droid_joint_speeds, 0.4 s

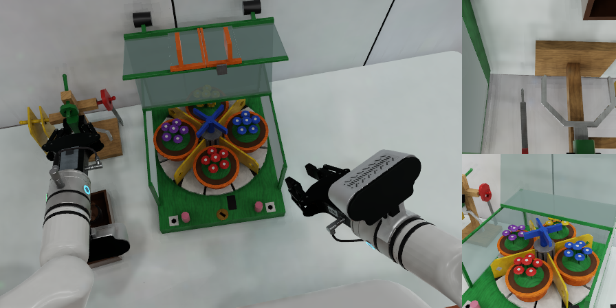R joints 14 83 -156 -128 -19 58 72, 330 -122 158, 70 31 -64, 41 -91 0, 32. L joints -29 -96 158 81 39 -59 63, 506 221 134, 93 3 -38, -3 100 0, 18. Camera 103 35 782, 42 -8 -90, -19 -98 0

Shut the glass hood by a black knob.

[0.00, 0.00, 0.00, 0.00, 0.00, 0.00, 0.00, 0.49, 0.00, -0.01, 0.00, 0.00, -0.01, -0.02, 0.02, 0.51]
